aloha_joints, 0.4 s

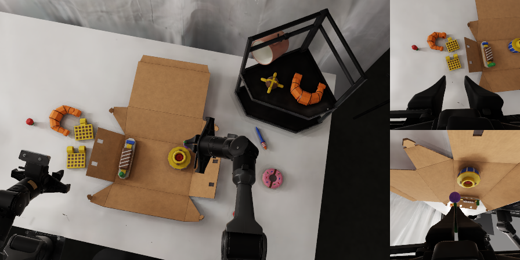R joints 11 109 -82 51 62 69, 395 -89 142, 11 70 -71, -98 -2 -18, 6. L joints -1 52 -35 -5 46 6, 223 282 162, 50 -3 -86, -7 -100 0, 43. Camera 122 -165 1272, 27 6 -96, 21 -98 0
[-0.023, 0.907, -0.608, -0.092, 0.805, 0.104, 0.44, 0.186, 1.907, -1.424, 0.895, 1.082, 1.196, 0.06]

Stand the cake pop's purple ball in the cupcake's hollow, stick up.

[-0.023, 0.907, -0.608, -0.092, 0.805, 0.104, 0.43, 0.204, 1.952, -1.391, 0.988, 1.173, 1.218, 0.00]
